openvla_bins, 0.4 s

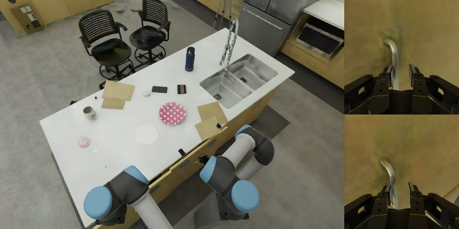R 253 400 1635, -79 0 62, 34 83 44, 26. L -226 716 1430, -63 -15 76, 34 83 44, 26. Camera 1338, 0 -55 -84

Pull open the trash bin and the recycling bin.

139 140 120 128 128 128 78 139 141 119 128 128 128 77
